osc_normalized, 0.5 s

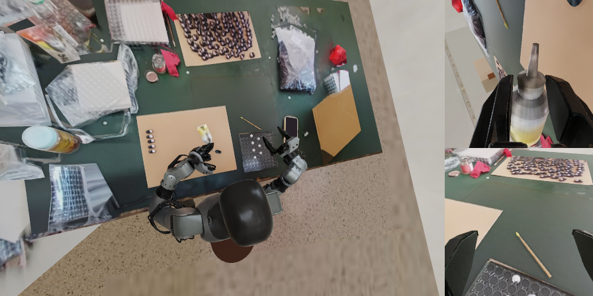R 244 -275 153, 89 37 -26, 38 -93 -4, 82. L 239 -11 81, 48 -74 -47, -4 51 -86, 27. Camera 176 168 847, 5 -29 -95, -17 -95 28

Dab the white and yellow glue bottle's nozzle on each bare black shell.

[0.000, 0.000, 0.000, 0.000, 0.000, 0.000, -1.00, 0.028, 0.130, 0.051, -0.315, 0.170, 0.157, 1.00]
